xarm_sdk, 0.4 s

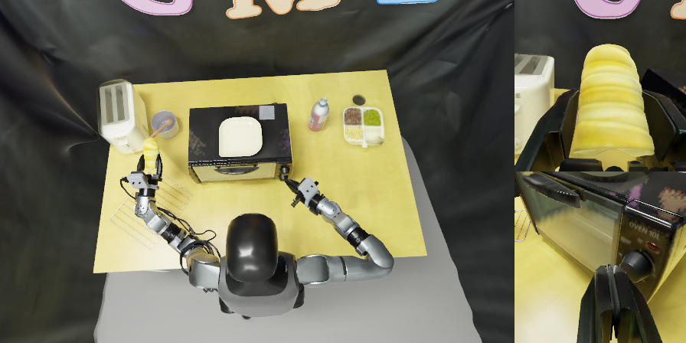R 284 -104 180, 66 70 -27, 72 -69 -1, 0. L 367 347 223, 99 -5 12, -6 -99 12, 49. Camera -22 -5 1149, 34 0 -94, -2 -100 -1
right.set_servo_cartesian([283.9, -103.9, 179.6, -177.5, -74.2, 43.7])
right.set_gripper_position(0)
left.set_servo_cartesian([366.7, 346.9, 223.1, 43.8, -80.2, 133.0])
left.set_gripper_position(506)

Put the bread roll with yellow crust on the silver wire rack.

right.set_servo_cartesian([284.1, -104.1, 179.7, -177.3, -74.1, 43.6])
left.set_servo_cartesian([291.0, 381.9, 127.3, 173.2, -80.8, 7.6])
left.set_gripper_position(397)
